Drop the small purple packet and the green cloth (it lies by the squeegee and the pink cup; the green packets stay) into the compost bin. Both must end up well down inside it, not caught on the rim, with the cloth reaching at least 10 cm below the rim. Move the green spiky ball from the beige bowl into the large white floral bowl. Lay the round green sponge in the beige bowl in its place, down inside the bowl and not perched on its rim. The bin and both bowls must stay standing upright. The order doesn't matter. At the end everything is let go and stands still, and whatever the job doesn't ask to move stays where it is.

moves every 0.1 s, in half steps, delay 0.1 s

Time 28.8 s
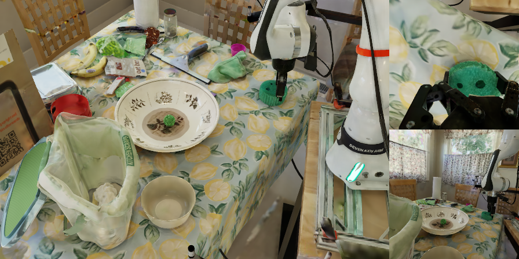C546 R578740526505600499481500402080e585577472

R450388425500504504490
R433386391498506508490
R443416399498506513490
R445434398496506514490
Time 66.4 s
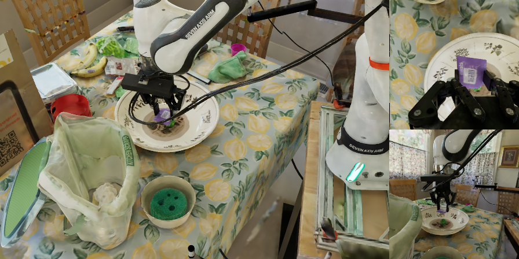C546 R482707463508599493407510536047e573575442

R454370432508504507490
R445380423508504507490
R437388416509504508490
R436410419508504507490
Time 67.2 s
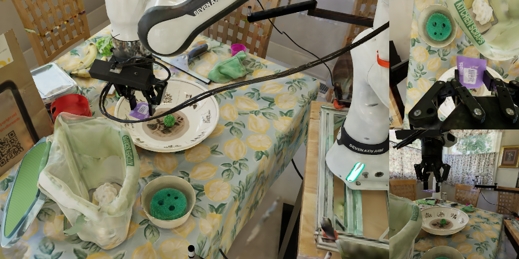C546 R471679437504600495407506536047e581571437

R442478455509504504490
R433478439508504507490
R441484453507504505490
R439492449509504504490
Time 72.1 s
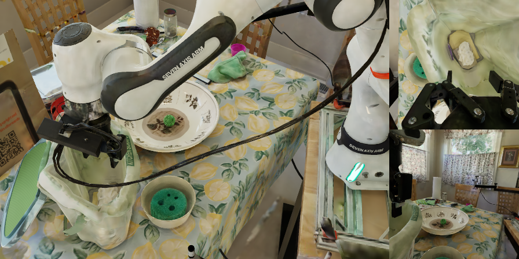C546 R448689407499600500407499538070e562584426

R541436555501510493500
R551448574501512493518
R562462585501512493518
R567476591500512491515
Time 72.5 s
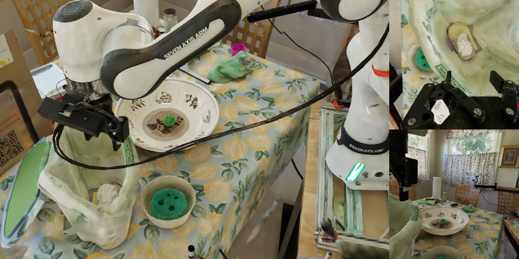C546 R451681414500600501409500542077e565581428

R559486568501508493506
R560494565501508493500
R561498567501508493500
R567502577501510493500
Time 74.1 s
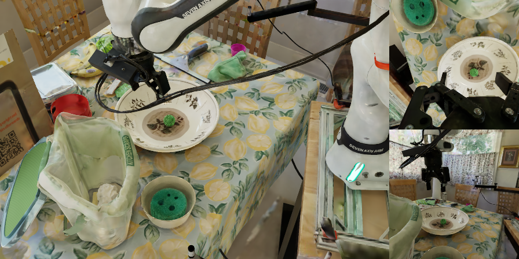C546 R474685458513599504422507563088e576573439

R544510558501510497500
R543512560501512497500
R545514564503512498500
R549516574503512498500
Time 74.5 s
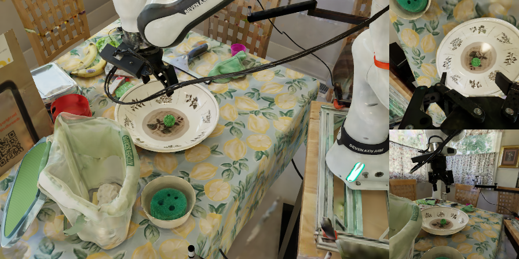C546 R480687468516599505427509567088e577573441

R540512558502510499500
R538514559502512499500
R540516562504512500500
R543520572504514500500
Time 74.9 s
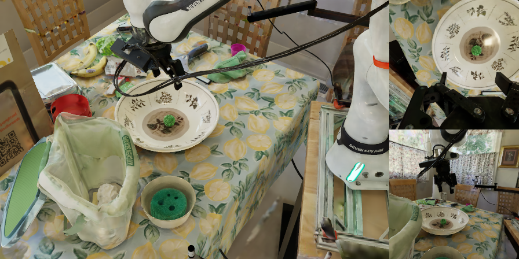C546 R486690478520598505431510572088e577573443

R535518558504512500500
R535520561504512500500
R535524565504512500500
R540528574506514499500
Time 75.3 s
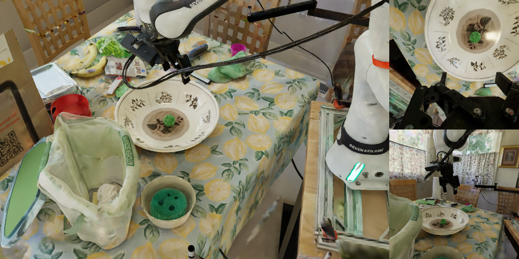C546 R492692488522597506436510577088e577573445

R530526561506512499500
R529530564505512497500
R530532566505512497500
R534536577507514496500
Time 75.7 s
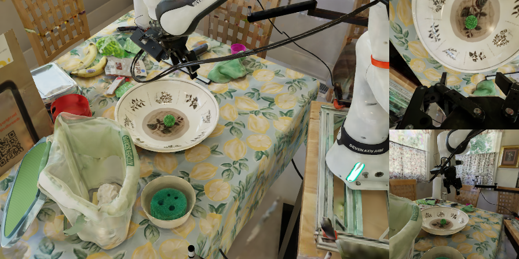C546 R498695497524597506442509581088e577573447

R528530565506510499500
R529532567506512499500
R530534568506512499500
R534538577508512498500
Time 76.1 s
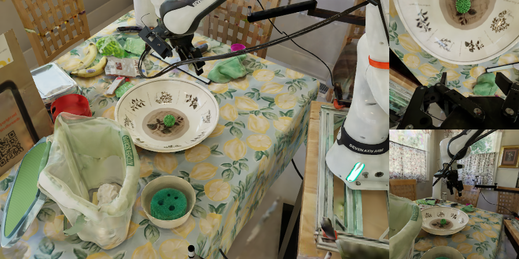C546 R503699507527596507447509585088e575575449

R528532565506510499500
R529534567506510499500
R531536570506510499500
R533538578508512498500
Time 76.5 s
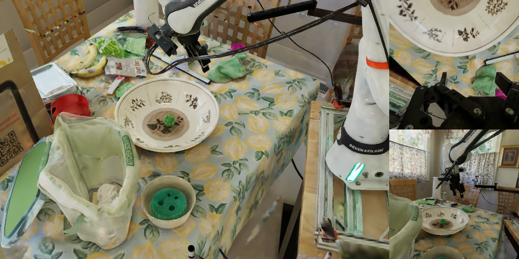C546 R509703516529595508453507588088e572577451

R526532566505508497500
R525534569505508497500
R525536573507508496500
R529540583508510498500
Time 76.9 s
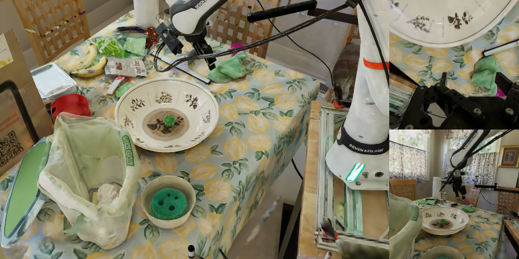C546 R515708525532594508458506591088e569579454

R521534569506506499500
R523538572506506499500
R524540574505506497500
R528546581505508497500
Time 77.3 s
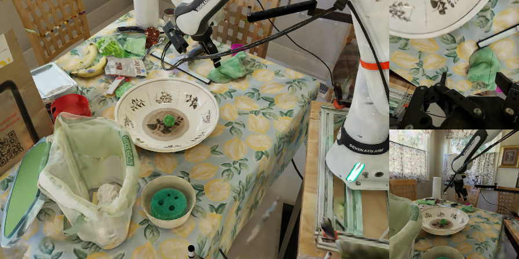C546 R520712535534594510463504593088e566582457

R520540567503506498500
R522546568503506498500
R522550568503504501500
R523552570503504501500
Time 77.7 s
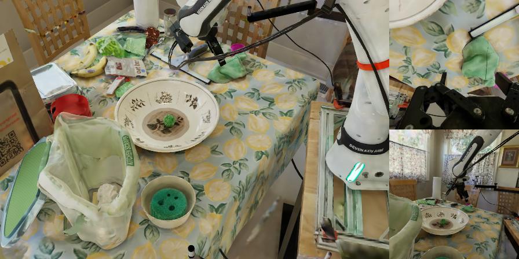C546 R526717544537592511468501595088e562586461

R518548561
R515548551499502503500
R509544541
R507542533
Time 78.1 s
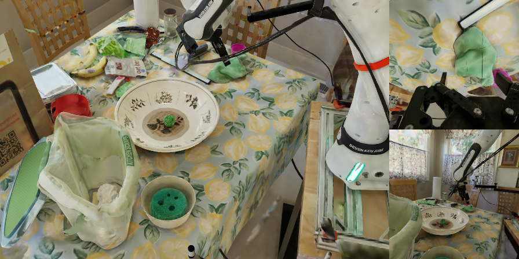C546 R531723552538592512471500596088e559591465

R504538528498498504500
R502534524
R497530520
R496528518
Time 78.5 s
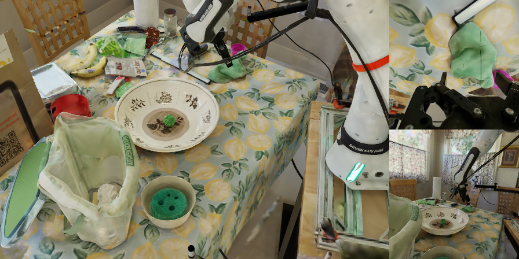C546 R533727555539591513472499596088e558593467

R496528518496498505500
R498528517
R497526515496498505500
R494522513496498505500
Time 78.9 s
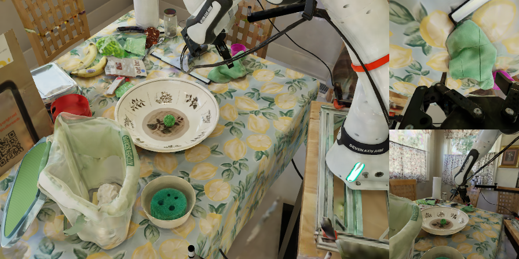C546 R534729557539591513472499596088e557595468

R492518509496498505500
R488516507496498505500
R490514506496498505500
R489514504496498505500
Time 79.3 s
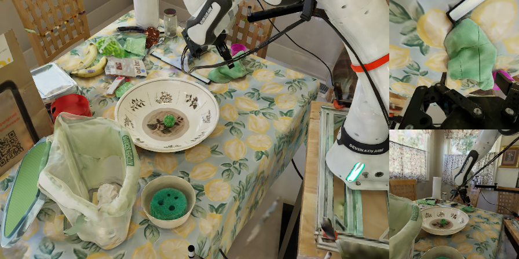C546 R535730557539591513472499596088e556596468

R489514504496498505500
R491514505496498505500
R493510504
R497506502
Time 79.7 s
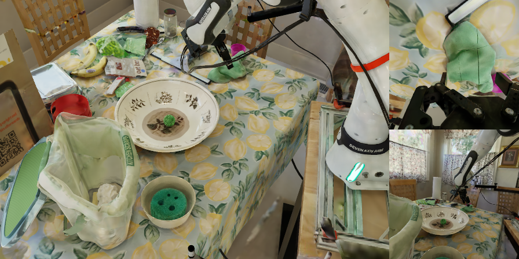C546 R534731558538592512472499596088e556597469

hold
hold
R498498497
hold
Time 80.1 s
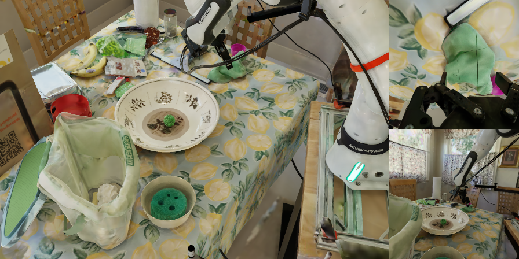C546 R534732558537592511471500596088e556597470

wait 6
R498504497499500503500
R494508497
R489512497498500505500
R489518497497498506500
R492530498
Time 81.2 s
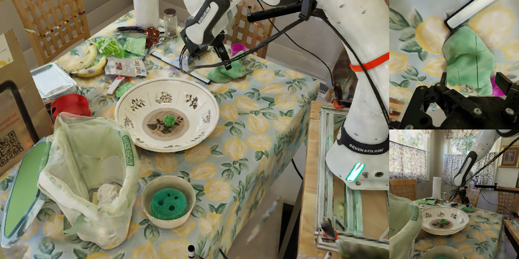C546 R532732558536593511472500596088e556597470

R498542501
R501548502
R502548503
R500544504
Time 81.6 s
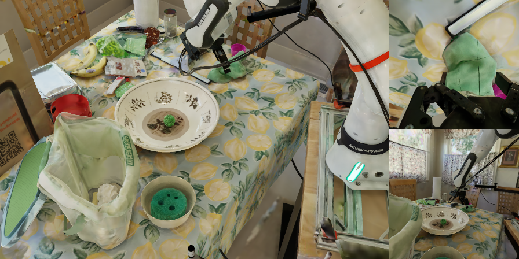C546 R531736557534593510471500596088e555599471

R498530505
R498526508
R498524508
R498526508
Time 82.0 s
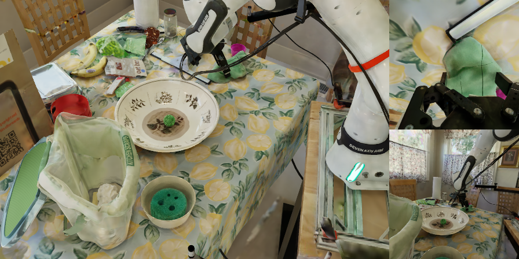C546 R532740557534593510471500596088e554601472

R498528508
R497526506
R497522506
R497516506
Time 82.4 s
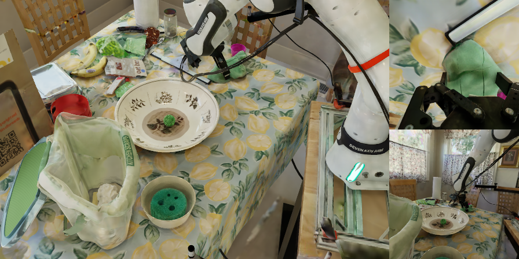C546 R532743557534593510471500596088e553603473

R497512506
R497510506
R498510505
R498510505
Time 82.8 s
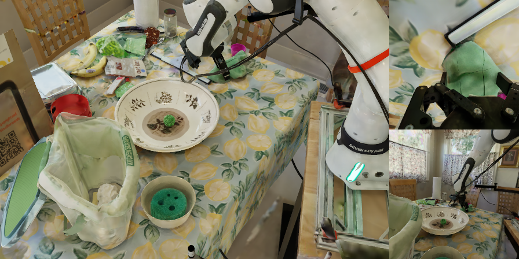C546 R532743557534593510471500596088e553603473

R500508504
R500506504
R499504503
R501504502
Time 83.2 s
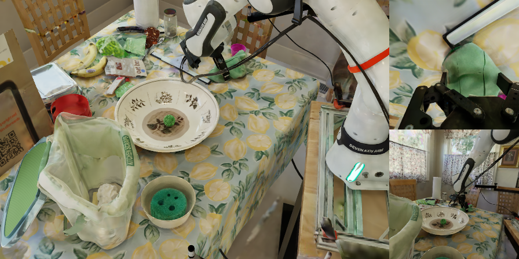C546 R531744558534594510471500596088e553604473

hold
hold
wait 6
R500496500502500499493
R500492500502500499493
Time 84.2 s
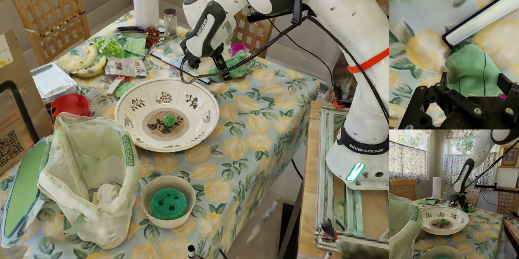C546 R531745558534593510471500596087e553604474

R500490500502500499480
R503490498502500499485
R503486498501502497465
R509492495501502497475
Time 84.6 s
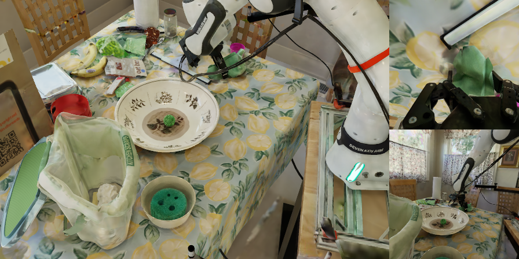C546 R530743558533594511470500596068e553603473

R510492494501502497460
R510494497501502497462
R513496495500502496460
R514498492500502496460
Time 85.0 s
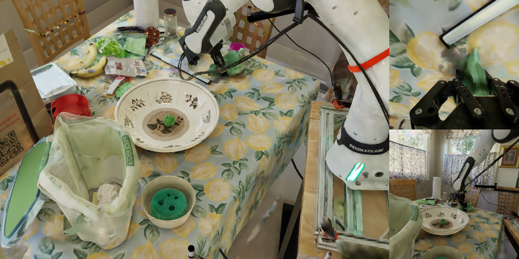C546 R530742559532594511471499596042e554603473

R516498491500502496460
R517500490499502494461
R515476487499502494469
R509446483499502494478
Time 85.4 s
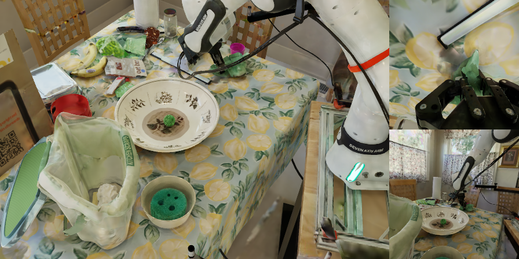C546 R529741559532594511470499596023e554602473

R504418482499502494478
R498392480499502494478
R493374476497502495490
R494366473497500495490
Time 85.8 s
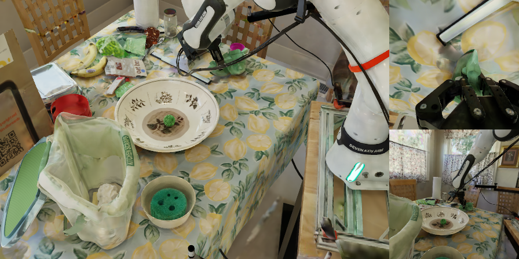C546 R528736560532594512471498596022e555600472

R503392473496500493490
R510422473496502493490
R518450476498502492490
R522466478498502492490
